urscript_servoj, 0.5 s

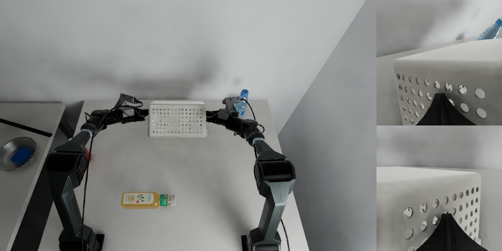R joints 1 115 -75 92 40 -85, 514 -142 147, 62 65 -44, 48 -76 -44, 0. L joints -2 119 -85 -85 45 80, 517 131 150, 55 -72 -43, -57 -70 43, 0. Camera -99 -42 959, 56 -1 -83, 0 -100 2
servoj([0.0235, 2.0015, -1.3168, 1.6019, 0.7066, -1.4837]) # right
rq_move(255) # right
servoj([-0.0319, 2.0790, -1.4768, -1.4840, 0.7905, 1.3997]) # left
rq_move(255) # left

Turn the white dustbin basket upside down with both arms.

servoj([0.0892, 1.8658, -1.1156, 1.4885, 0.7800, -1.3066]) # right
servoj([-0.0812, 1.9697, -1.2331, -1.4551, 0.9048, 1.2842]) # left
